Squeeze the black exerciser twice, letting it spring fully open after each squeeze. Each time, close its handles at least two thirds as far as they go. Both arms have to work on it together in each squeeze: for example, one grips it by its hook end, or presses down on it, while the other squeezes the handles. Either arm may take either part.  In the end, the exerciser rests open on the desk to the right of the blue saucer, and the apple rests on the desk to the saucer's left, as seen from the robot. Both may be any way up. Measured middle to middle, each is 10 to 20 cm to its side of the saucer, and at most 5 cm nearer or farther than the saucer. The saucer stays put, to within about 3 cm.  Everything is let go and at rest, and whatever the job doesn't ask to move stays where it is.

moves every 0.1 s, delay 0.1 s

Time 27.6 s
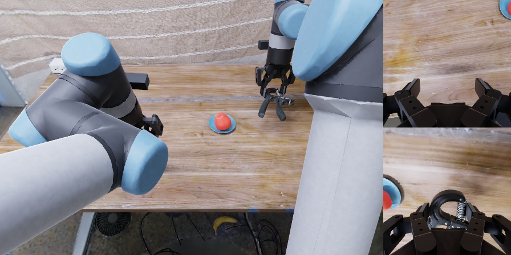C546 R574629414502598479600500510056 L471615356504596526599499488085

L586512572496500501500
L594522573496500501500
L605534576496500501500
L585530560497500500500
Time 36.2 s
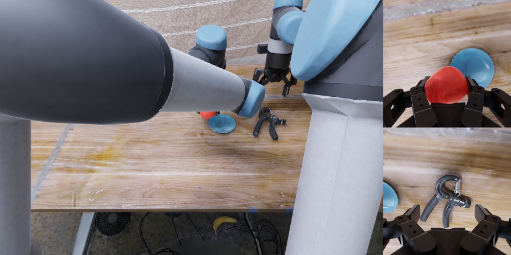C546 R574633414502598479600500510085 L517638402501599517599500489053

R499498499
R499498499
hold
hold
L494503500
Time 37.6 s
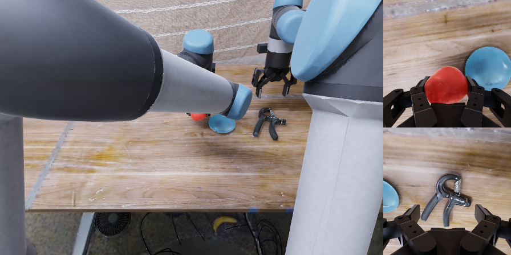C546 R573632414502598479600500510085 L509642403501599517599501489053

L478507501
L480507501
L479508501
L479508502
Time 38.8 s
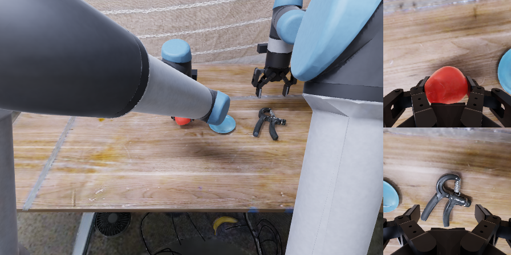C546 R573632414502598479600500510085 L495648404502598517599500489053

L497513500
L499510500
L499507500500500500514
L500505499500500500513
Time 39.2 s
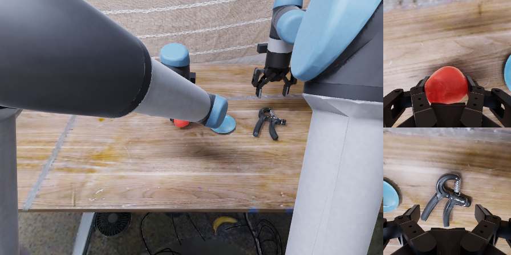C546 R573632414502598479600500510085 L494651404502598517599500489053

L500504499500500500532
L500504499500500500532
L500498500500500500531
L500491500500500500519
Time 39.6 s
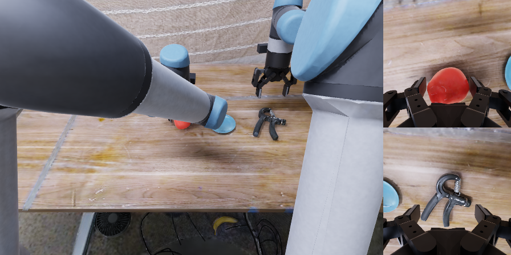C546 R573632414502598479600500510085 L494651404502598518599500489072

L500470500499500500508
L500449500
L500435501
L500428501
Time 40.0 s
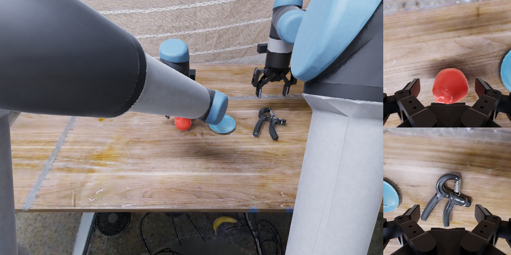C546 R573632414502598479600500510085 L494646403502599517599500489085

L500443501
L501460501
L501476501
L501487501
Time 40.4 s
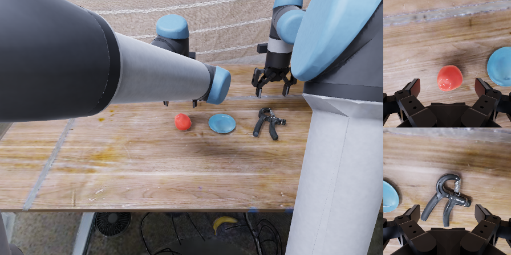C546 R573632414502598479600500510085 L494632403502599517599500489085

L501493501
L501496501
L501498501
hold
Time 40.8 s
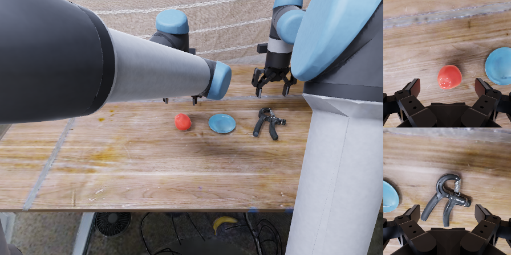C546 R573632414502598479600500510085 L494630404502599517599500489085

hold
hold
hold
hold
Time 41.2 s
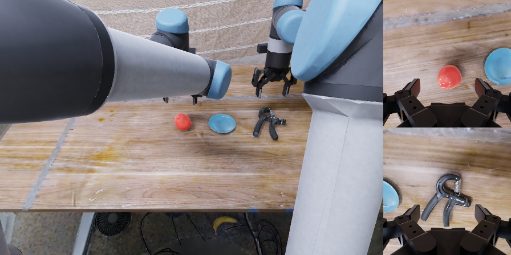C546 R573632414502598479600500510085 L494629404502599517599500489085

hold
hold
hold
hold
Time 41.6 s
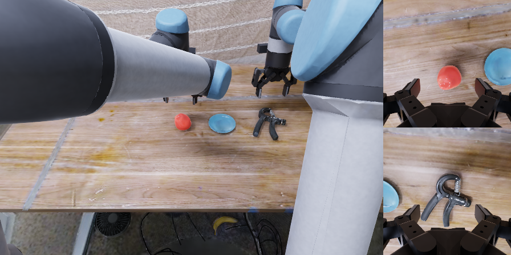C546 R573632414502598479600500510085 L494629404502599517599500489085

hold
hold
hold
hold
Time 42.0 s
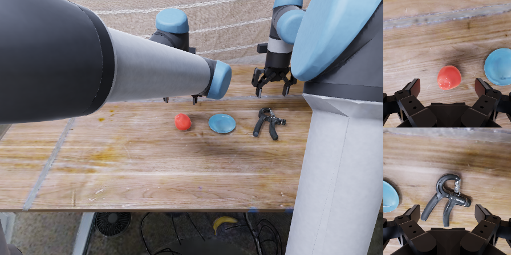C546 R573632414502598479600500510085 L494629404502599517599500489085

done
